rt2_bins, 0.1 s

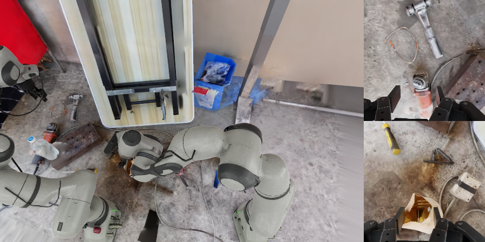R 247 268 176, 13 32 -94, 93 -37 1, 48. L 562 773 274, 0 0 -100, -29 -96 0, 60. Camera -159 -46 1240, 51 2 -86, 1 -100 -1

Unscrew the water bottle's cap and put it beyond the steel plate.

0 128 128 127 128 128 128 110 128 128 128 128 128 128 81
